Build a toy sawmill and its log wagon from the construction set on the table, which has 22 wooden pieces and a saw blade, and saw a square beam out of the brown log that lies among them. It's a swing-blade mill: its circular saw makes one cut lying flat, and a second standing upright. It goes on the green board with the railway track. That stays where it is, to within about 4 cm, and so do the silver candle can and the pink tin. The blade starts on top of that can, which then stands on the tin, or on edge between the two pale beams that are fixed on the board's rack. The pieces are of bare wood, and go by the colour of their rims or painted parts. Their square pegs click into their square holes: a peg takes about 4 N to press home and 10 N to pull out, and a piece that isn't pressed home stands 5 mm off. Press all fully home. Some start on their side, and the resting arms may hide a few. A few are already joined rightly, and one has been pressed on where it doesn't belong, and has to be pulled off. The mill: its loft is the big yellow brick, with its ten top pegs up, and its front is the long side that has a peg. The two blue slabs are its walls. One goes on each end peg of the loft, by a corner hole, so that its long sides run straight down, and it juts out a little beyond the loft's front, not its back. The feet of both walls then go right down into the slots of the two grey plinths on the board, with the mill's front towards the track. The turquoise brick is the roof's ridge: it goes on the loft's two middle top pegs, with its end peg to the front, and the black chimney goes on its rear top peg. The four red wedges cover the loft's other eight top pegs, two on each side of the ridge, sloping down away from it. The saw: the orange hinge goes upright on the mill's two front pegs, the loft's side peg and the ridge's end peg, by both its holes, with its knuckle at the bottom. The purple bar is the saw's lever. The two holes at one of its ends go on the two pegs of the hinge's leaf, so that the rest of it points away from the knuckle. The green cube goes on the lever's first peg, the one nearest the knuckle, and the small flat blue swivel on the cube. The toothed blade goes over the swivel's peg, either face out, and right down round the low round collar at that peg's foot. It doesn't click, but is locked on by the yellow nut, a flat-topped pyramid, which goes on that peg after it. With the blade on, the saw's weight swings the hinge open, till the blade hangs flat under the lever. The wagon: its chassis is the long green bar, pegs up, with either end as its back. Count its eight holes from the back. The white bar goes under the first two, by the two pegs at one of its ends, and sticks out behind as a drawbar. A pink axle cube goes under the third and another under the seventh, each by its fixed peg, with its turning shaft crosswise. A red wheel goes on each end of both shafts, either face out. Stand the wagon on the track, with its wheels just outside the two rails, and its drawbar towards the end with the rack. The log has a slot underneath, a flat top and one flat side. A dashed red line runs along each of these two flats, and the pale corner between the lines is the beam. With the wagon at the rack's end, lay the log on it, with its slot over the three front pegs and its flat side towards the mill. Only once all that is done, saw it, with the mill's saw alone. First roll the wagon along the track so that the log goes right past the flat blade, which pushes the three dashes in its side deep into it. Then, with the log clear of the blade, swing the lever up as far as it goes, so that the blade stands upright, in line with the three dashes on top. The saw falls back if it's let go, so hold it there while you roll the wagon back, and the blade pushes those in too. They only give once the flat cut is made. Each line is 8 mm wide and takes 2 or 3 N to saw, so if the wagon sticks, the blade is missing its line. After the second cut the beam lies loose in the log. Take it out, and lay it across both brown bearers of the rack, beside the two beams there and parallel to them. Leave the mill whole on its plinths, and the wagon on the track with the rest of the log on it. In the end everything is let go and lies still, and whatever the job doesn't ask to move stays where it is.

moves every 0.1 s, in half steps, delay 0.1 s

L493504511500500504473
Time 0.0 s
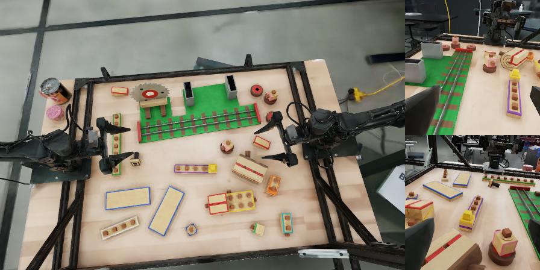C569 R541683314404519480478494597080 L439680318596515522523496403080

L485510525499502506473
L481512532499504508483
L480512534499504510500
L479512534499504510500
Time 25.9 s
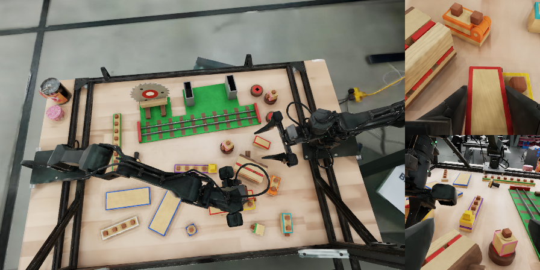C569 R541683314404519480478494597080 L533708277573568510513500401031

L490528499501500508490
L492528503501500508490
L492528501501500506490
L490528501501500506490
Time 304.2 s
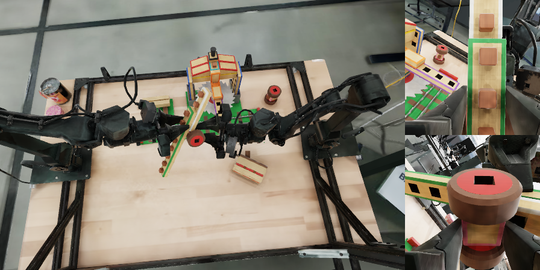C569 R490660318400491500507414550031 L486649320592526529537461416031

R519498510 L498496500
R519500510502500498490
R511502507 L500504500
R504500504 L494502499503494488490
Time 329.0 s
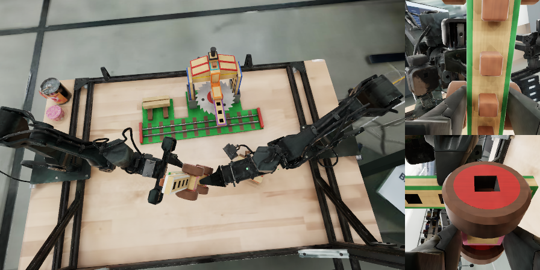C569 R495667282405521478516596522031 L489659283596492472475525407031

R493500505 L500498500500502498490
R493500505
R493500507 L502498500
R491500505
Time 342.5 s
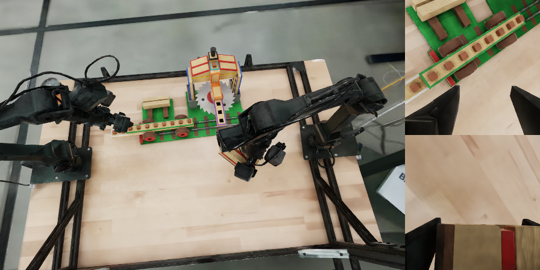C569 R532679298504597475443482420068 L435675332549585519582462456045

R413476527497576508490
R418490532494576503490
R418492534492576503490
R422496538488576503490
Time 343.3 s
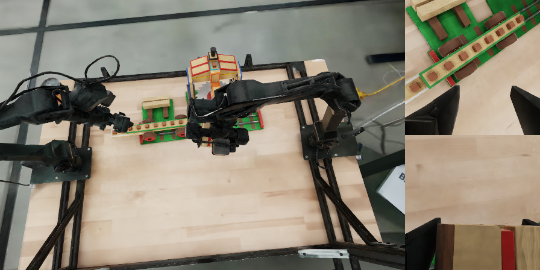C569 R499675312473594480404475511068 L435675332549585519582462456045

R428492553479574506490
R432492558477572506490
R434492560475572508490
R435492564473572509490
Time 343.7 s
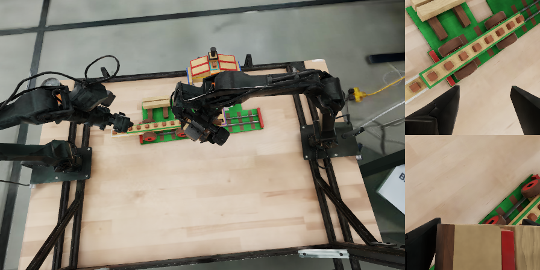C569 R486675323461591485423477560068 L435675332549585519582462456045

R439492566473570509490
R439496568471570509490
R437500570469570509490
R434532560474556503490
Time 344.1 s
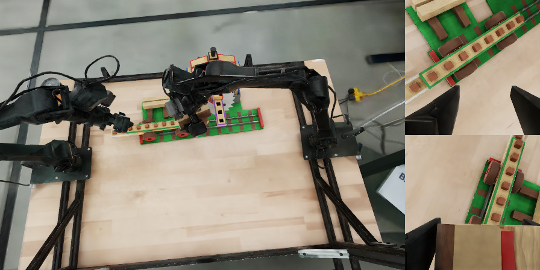C569 R473675336451586491463488592068 L435675332549585519582462456045

R429558547476544496490
R451572523486522495490
R475568510494506495490
R492538499
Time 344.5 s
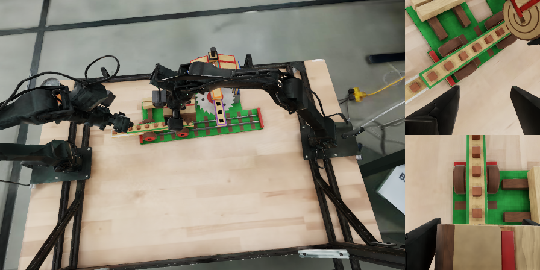C569 R463687344451587494489501599068 L435675332549585519582462456045

R496512498
R498496500
R498494502
hold
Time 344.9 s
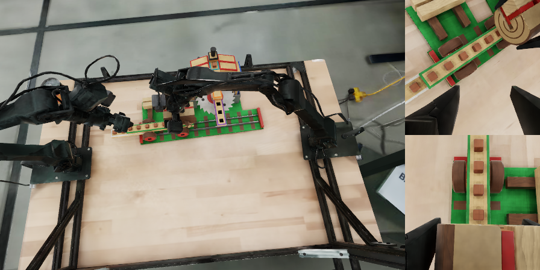C569 R462691344452587493488501599068 L435675332549585519582462456045

hold
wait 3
R500514498
R500524498
R500526496500498500490
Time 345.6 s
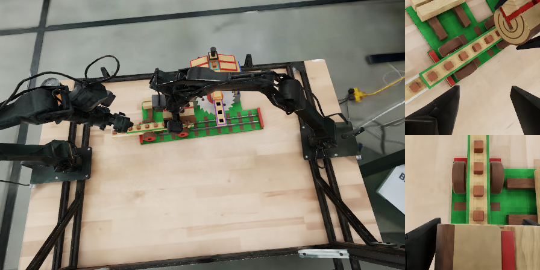C569 R462692344451587493488501599068 L435675332549585519582462456045

R502522498
R502518500
R500512500
R500510498
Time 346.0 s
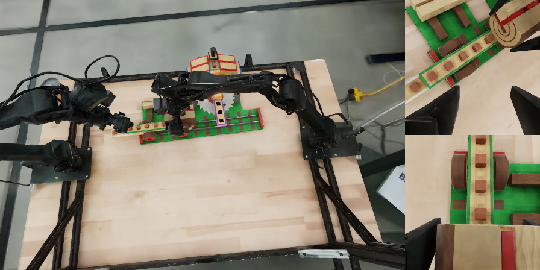C569 R462696344451587493487501599068 L435675332549585519582462456045

R500510498
R500512500
R502516500
R502514500
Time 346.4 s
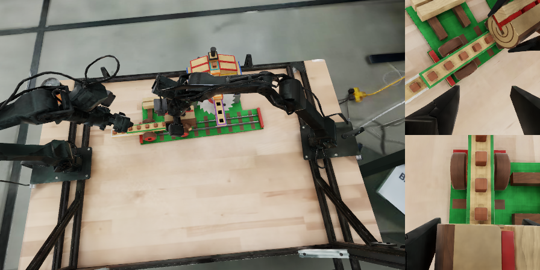C569 R462697344451587493487501599068 L435675332549585519582462456045

R502512500
R502510500
R502508500
R502508500
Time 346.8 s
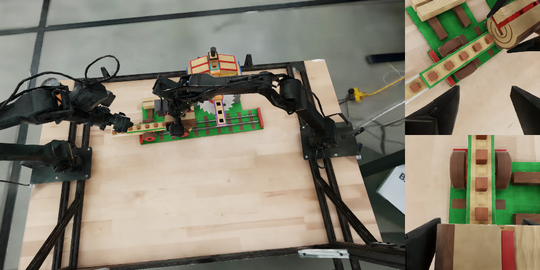C569 R462698343450586493487501599068 L435675332549585519582462456045

R502506500
R502506500
R502506500
R500506498
R502506500
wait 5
R498496500500500498514 L473520505510524505508
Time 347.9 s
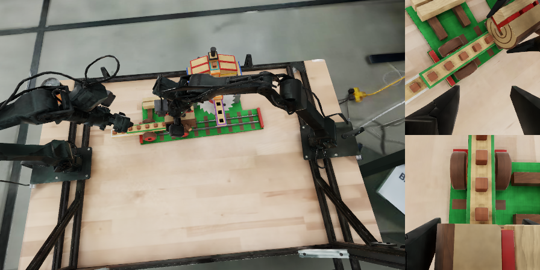C569 R462698343450586493487501599068 L435675332549585519582462456045

R498492500500500498512 L447540509521546508508
R498494500500500500511 L429552509527560511505
R496490502 L425554509529564511500
R498460500 L427554511527562511500
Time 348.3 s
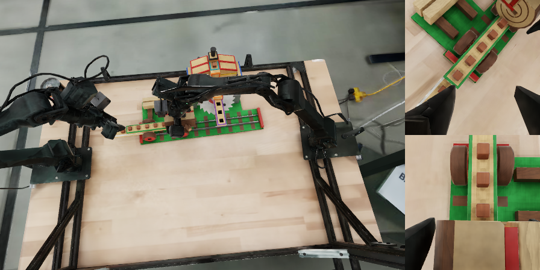C569 R462699343452588492487502599079 L425682334550585515566474429052

R502434500 L429550511527558511500
R504414500 L435546510525554509500
R504412500 L437544508523552508500
R502444502 L447538507521546508500
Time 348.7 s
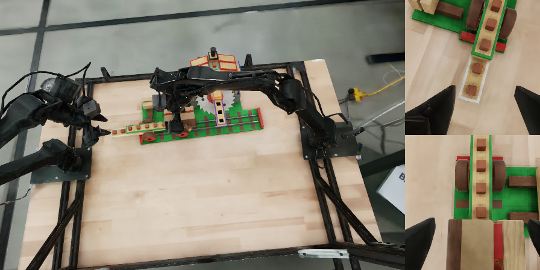C569 R463690343452587492487501599079 L413690336550586510537489408052

R500474502 L457532506517538508500
R523488490497522492500 L478518504508518503500
R544480478494544481500 L492506501504506500500
R577462472496572478500
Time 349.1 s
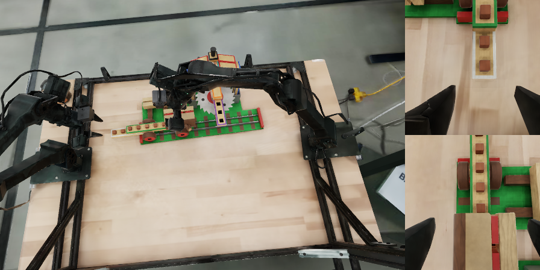C569 R464684343453588494490502599079 L405696337549587506511501401052

R598450470498586478500
R609450477507596487500
R610454483517598496500
R603476490524594502473
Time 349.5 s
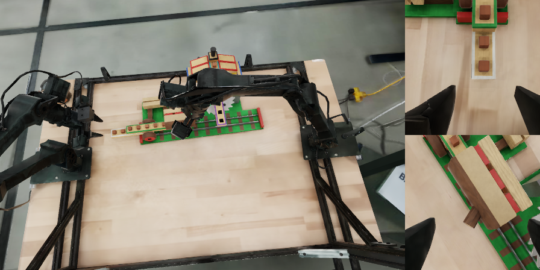C569 R485675337474594521552496585079 L405696336549587506512500401052

R595492491525592509473
R585510496530586521482
R580520502537580530500
R564516504535560534500
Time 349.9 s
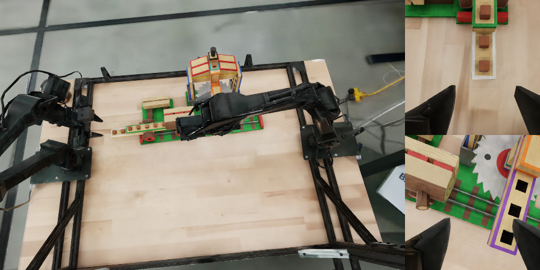C569 R504674336490584553592488537052 L405696336549587507512501401052

R548508503529540531500
R526500503514518518500
R506496501505506509500
R498494500
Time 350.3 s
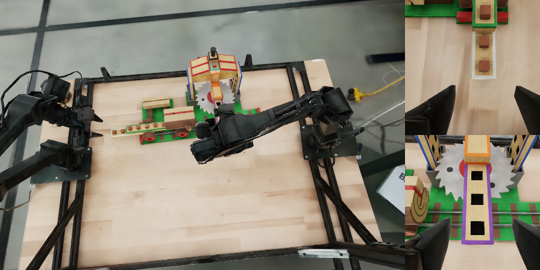C569 R513676336492571570599499512052 L405696336549587507512501401052

R498494498
R498496498
R498496500
R498496500
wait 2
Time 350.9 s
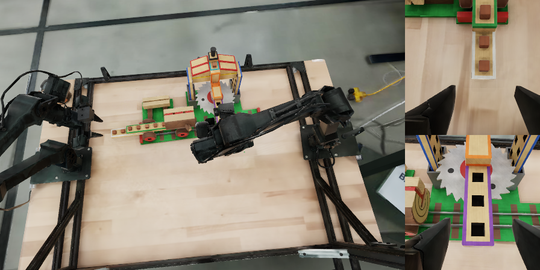C569 R512676336492571569599499513052 L405696336549587507512501401052

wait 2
L514526501
L530550503
L532558503
L528550503498500500500
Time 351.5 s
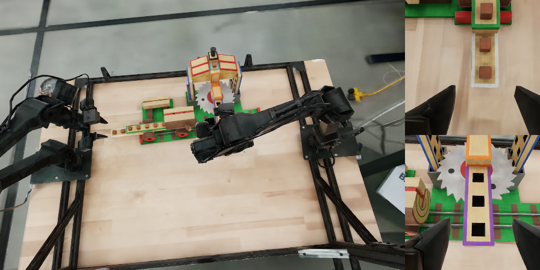C569 R512676336492571569599499513052 L408702337550587508512502401052

L522540502
L520532502
L510518501500500500494
L502506498500500500494
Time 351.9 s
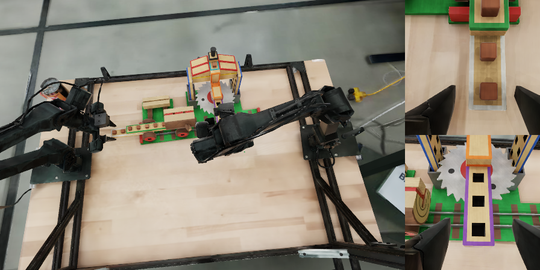C569 R512676336492571569599499513052 L412709337549587506512500401052

L500500500500500500488
L502500500500500500488
L500502500498500500488
L500500500500500500488
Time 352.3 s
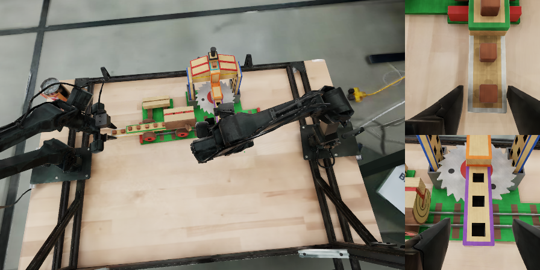C569 R512676336492571569599499513052 L412710337549587506512500401036

L500498500500500500488
L500500500500500500488
L500500500500500500494
L500500500500500500494
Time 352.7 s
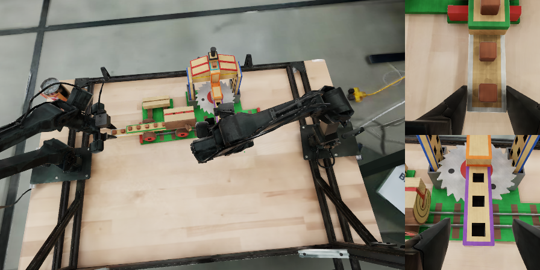C569 R512676336492571569599499513052 L412710337549587506512500401031

L500500500500500500494
L500500500500500500504
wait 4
L514500501
L526500503500500498500
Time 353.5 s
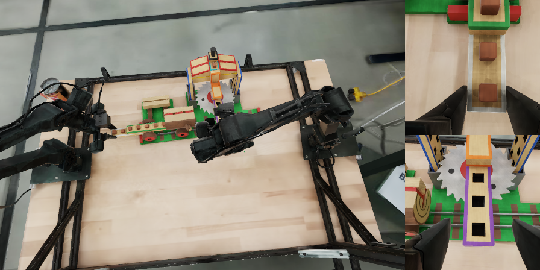C569 R512676336492571569599499513052 L413710337549587506512500401031

L530498505
L526500503500500496500
L522500502
L512500501
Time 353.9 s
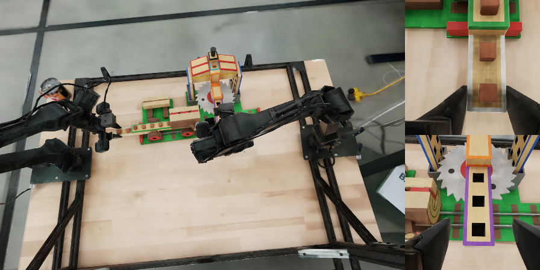C569 R512676336492571569599499513052 L417710338550586506512500401031

L510498503
L510498501498500498500
L512498503
L510500503
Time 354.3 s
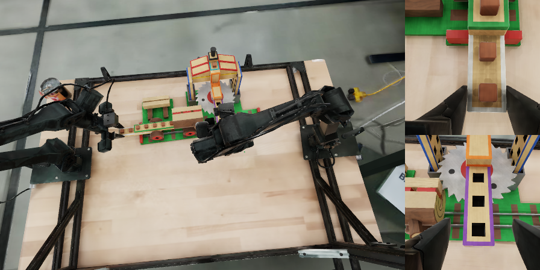C569 R512676336492571569599499513052 L420710338551586506512500401031

L512498501
L512498501502500498500
L508498501
hold
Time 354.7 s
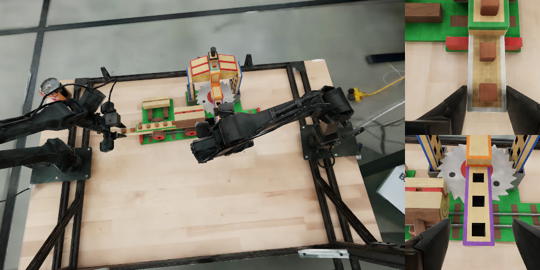C569 R512676336492571569599499513052 L422710338551586506512500401031

hold
hold
hold
L520498504500500496500
L540498506
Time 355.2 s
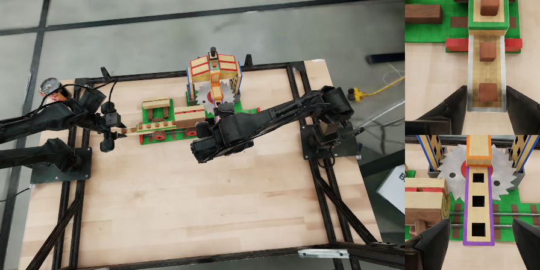C569 R512676336492571569599500513052 L422710338552585506512500401031

L548498507501500494500
L548498505501500494500
L548498507501500494500
L548498507501500494500
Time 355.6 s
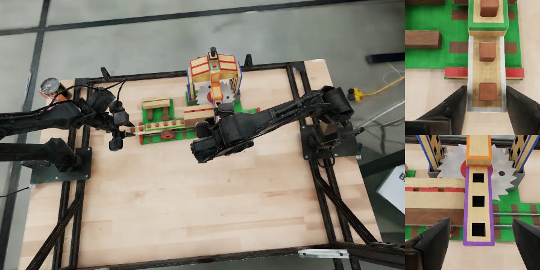C569 R512676336492571569599500513052 L431710339555584507512500401031

L548498507501500494500
L548496505501500494500
L548498507501500494500
L548500507
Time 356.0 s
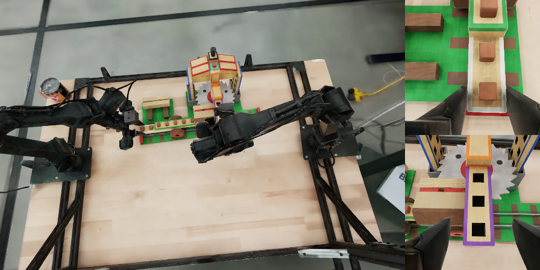C569 R512676336492571569599500513052 L440710341557582507512500401032

L550498505501500494500
L548496505501500494500
L548498505501500494500
L548498507501500494500
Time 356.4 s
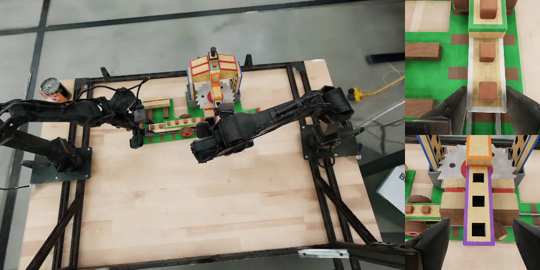C569 R512676336492571569599500513052 L450710342560579507512500401031

L548498507501500494500
L548498505501500494500
R499510510 L548498507
R496518518 L548498507501500494500
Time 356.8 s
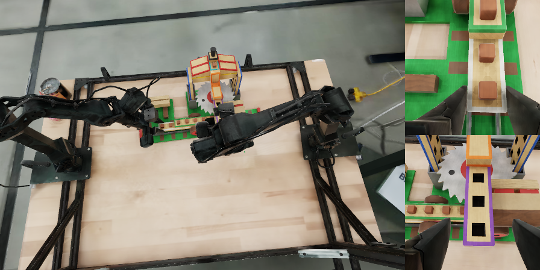C569 R512676336492571569599500513052 L458710343563577508512500401032

R496522524 L548498507
R496520522 L548498505501500494500
R496520522 L548498505
R496520522502500502500 L546498505501500494500
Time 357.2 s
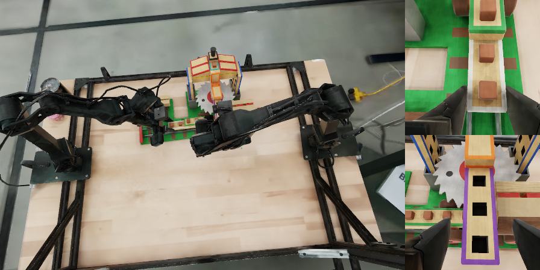C569 R512680340492572569599500512052 L468710344565575508512500401031

R499512514 L530498503
R500504504 L524500502
L526500505500500498500
L530498505
